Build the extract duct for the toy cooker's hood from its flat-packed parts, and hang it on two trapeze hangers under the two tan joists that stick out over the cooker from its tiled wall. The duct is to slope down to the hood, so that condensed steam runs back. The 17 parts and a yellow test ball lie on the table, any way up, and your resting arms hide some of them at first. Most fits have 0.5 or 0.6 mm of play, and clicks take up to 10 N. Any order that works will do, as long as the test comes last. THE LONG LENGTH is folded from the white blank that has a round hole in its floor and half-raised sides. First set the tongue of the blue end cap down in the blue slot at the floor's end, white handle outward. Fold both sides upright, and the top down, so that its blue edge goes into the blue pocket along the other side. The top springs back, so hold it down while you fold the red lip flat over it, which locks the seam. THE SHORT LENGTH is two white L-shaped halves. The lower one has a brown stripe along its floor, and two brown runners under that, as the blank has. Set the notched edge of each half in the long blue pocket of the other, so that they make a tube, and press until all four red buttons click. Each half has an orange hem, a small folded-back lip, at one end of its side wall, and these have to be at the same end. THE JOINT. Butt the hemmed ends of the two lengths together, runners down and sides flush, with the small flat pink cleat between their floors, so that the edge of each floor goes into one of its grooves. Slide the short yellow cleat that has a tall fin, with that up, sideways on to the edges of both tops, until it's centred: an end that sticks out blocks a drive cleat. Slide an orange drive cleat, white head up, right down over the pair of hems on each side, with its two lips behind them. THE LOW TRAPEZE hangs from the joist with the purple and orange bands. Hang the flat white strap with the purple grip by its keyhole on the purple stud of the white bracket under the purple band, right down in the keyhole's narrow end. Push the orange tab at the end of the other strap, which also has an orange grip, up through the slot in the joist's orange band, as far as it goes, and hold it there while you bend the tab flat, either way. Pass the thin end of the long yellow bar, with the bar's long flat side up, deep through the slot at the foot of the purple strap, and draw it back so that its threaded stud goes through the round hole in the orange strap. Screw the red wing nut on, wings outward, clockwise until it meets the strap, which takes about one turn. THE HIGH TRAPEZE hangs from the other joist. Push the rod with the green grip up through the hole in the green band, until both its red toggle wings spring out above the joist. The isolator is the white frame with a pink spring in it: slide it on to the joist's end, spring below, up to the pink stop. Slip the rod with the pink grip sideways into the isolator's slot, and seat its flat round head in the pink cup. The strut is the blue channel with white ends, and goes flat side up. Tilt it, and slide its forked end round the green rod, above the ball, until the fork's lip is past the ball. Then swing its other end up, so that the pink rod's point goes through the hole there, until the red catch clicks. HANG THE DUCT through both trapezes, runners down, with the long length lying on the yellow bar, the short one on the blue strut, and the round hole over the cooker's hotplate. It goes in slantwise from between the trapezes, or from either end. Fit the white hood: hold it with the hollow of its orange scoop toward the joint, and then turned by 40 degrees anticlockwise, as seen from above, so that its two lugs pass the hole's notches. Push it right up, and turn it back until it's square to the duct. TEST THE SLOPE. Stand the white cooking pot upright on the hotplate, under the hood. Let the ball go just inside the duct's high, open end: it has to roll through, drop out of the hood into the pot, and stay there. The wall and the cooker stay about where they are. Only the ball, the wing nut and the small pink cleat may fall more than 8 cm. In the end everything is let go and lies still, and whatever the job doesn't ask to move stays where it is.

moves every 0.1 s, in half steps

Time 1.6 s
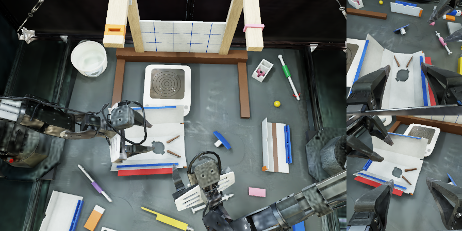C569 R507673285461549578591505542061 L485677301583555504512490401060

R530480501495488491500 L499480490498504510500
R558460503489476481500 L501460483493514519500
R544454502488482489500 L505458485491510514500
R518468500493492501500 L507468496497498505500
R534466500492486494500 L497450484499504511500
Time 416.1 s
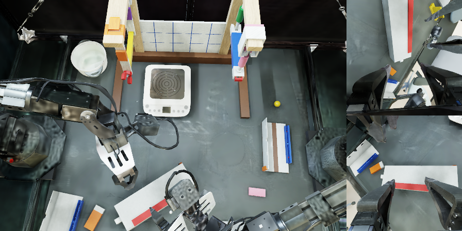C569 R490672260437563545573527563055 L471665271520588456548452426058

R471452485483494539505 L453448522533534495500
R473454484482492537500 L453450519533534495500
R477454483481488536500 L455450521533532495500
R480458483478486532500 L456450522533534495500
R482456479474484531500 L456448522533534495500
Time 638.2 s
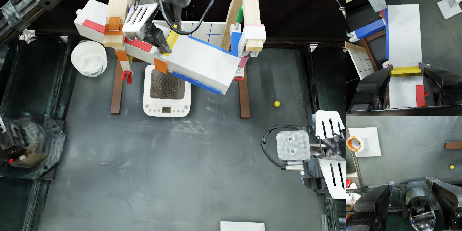C569 R565639275484599501503500600060 L500620338548585481460502409051

L497510505
L501510502
L501510502
L503510500
L504510502
L501510502
L503508503
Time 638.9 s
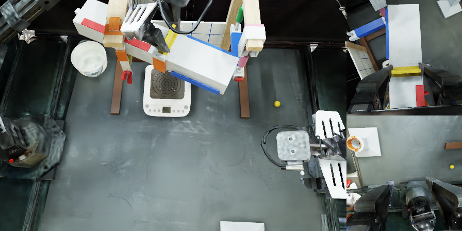C569 R565639275484599501503500600060 L500620339548586481459502409051

L504508502
L506506500
L504508502
hold
hold
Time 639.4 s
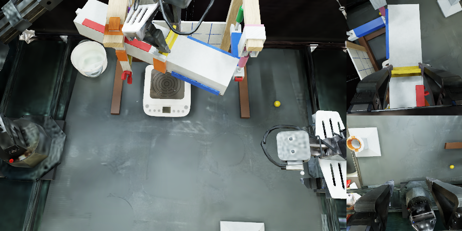C569 R565639275484599501503500600060 L500621339547586480459502409051

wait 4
L494496511501494502490
L486494520501486502490
L484494530501478502490
L483490536500472500490
L489492536500468500490
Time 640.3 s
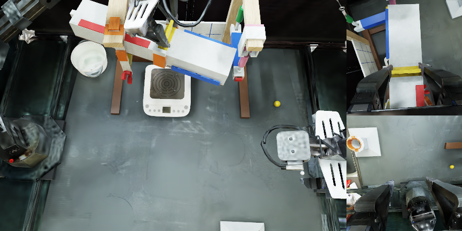C569 R565639275484599501503500600060 L499622344547587486470501405051

L493492535500464500490
L500492534502464496490
L506494534502466496490
L512496529500474494490
L515498524500478494490
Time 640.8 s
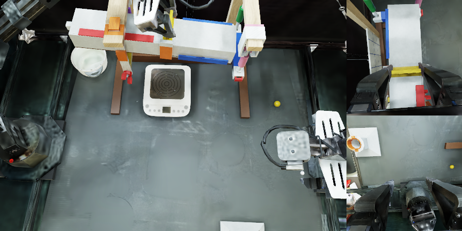C569 R565639275484599501503500600060 L501622351551586498493501400051

L524500516500486494490
L532502506500492494490
L537500503500496494490
L539500496
L539500496500500494490
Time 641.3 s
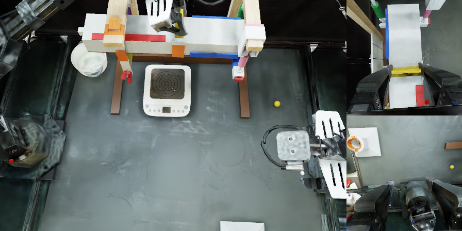C569 R565639275484599501503500600060 L507624353553585500498501400051

L539496496502500493490
L526496496
L524494497
L524494497
L523494496499500496490
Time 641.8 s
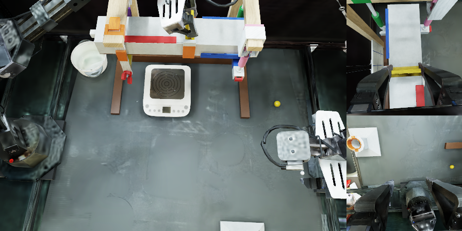C569 R565639275484599501503500600060 L513625353555584500498502400051

L513494497
L515492495
L516492497
L517492496500498494490
L519490494
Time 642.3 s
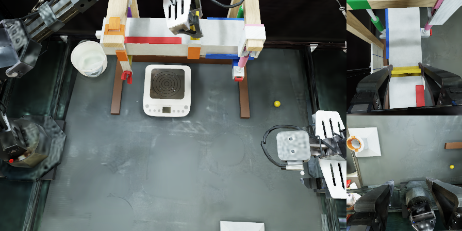C569 R565639275484599501503500600060 L516626354556583500498501400050

L515490495
L509490495
L505490496
L502488499
L502490496
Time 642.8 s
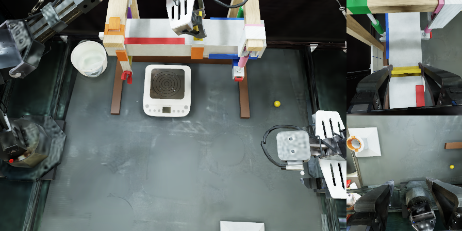C569 R565639275484599501503500600060 L518626353556583500498501400050

L500492497
L502494496
L500492497
L500494500
L500496500
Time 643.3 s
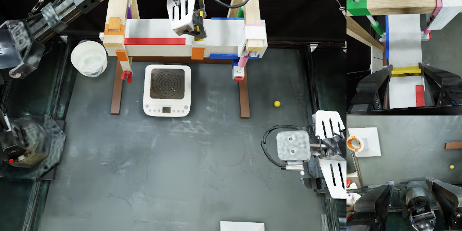C569 R565639275484599501503500600060 L518625353557582500499501400050

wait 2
L499494498
L498498501
hold
L498502501
L500506500500500497490
L499510498
L494512500500500497490
L495508497
L496508498499502496490
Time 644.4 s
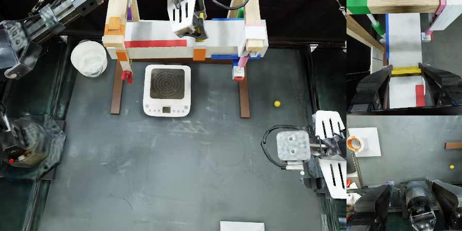C569 R565639275484599501503500600060 L519627353559581501500501400050

L497510497
L497510497
L494512500
L493512498
L493510498
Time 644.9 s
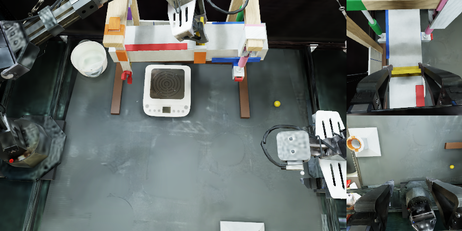C569 R565639275484599501503500600060 L519630353559580500499501400050

L494510500
L496504498
L496504498
L493504498
L493504498
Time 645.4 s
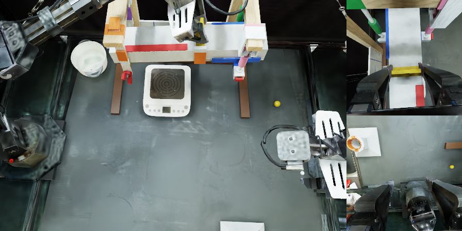C569 R565639275484599501503500600060 L519630353560580500499501400050

L494504500
L496504501
L497504500
hold
L497504503
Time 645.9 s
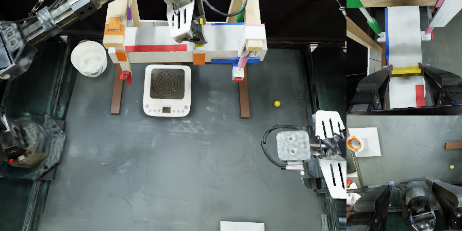C569 R565639275484599501503500600060 L519630352560580500498501400050

L498500501
hold
hold
hold
hold
L498504501
L500506503
L501506502
L501504502
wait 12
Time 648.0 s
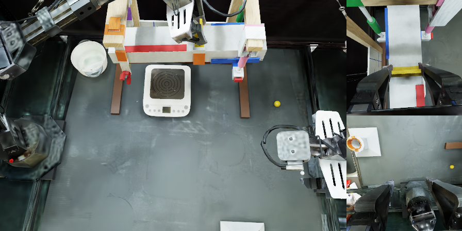C569 R565639275484599501503500600060 L519631352560580500498501400050

L500502500500500500514
L500502500500500500510
L498500501500500500507
hold
hold
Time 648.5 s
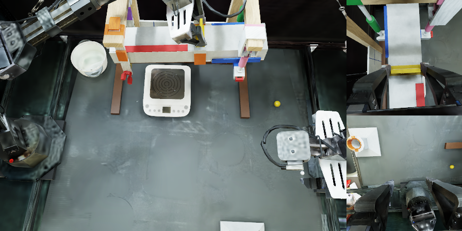C569 R565639275484599501503500600060 L519631352560580500498501400058

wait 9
L483478499
L466452498502498499500
L461444483
L465446469
L479468439
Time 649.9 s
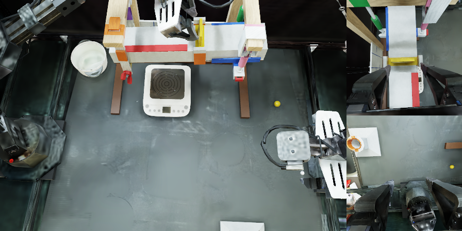C569 R565639275484599501503500600060 L512623350560580501500502400059

L490490419
L500500423
L504510422
L505516424
L505516432
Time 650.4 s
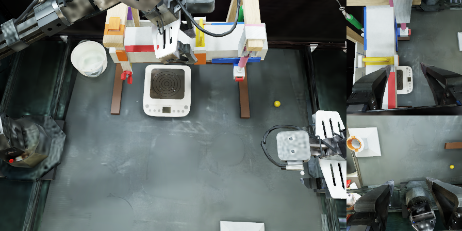C569 R565639275484599501503500600060 L512624335560580501500501400059

L509524428499502498500
L512532429
L515536426
L517538419500502497500
L517540422
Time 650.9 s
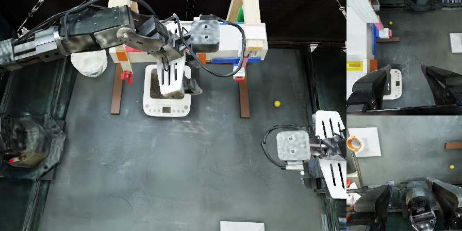C569 R565639275484599501503500600060 L515630319561579500500500400059

L517540422
L512526447
L512528447
L513534441500500497500
L517542425
